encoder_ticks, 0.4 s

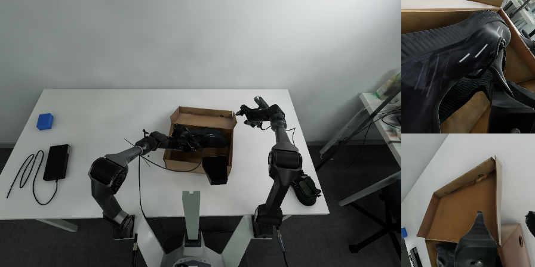R joints -7 105 -85 45 51 2, 476 -243 166, 47 45 -76, -36 -69 -63, 59. L joints -31 96 -59 -72 36 62, 321 -5 138, 23 -75 -62, -64 -60 49, 9. Camera -191 -11 1037, 55 -2 -84, 0 -100 2
1970,3247,1081,2559,2626,2070,59,1701,3142,1372,1231,2455,2755,9

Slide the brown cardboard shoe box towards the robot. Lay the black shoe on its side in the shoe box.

1882,3425,1020,2839,2701,1893,70,1690,3197,1399,1143,2403,2853,0
